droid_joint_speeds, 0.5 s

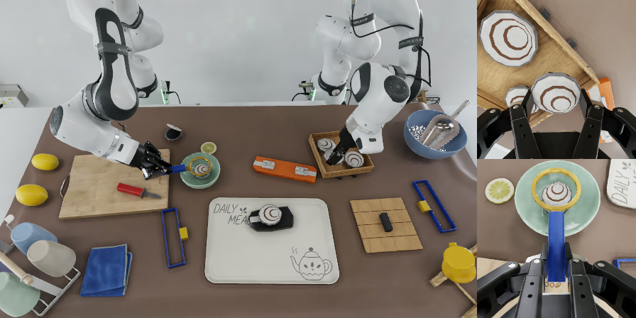R joints 23 6 -21 -126 46 117 -125, 501 -244 91, -12 60 -79, 98 20 0, 20. L joints -47 -5 33 -136 -10 127 -57, 449 302 65, -13 -17 -98, 79 -61 0, 64. Camera 1044 -44 891, -58 3 -81, 3 100 1

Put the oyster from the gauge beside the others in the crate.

[0.00, 0.00, 0.00, 0.00, 0.00, 0.00, 0.00, 1.00, 0.00, 0.04, 0.01, -0.02, -0.03, 0.05, 0.04, 0.74]
